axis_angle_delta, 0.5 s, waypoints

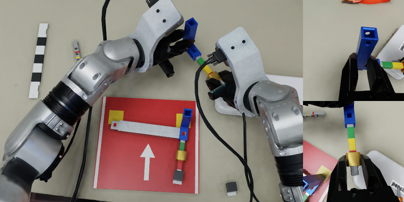R 385 -82 96, 48 51 -71, 71 -70 -3, 20. L 444 -16 119, 65 -65 -40, -70 -72 2, 16. Camera 99 -29 689, 34 8 -94, 23 -97 0

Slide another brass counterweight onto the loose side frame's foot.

right position: 1.0 1.1 -0.1; rotation: 0.15 -0.02 0.99 0.2; gripper: 0.0
left position: 0.0 0.0 0.0; rotation: 0.41 -0.69 0.59 0.1; gripper: 0.0
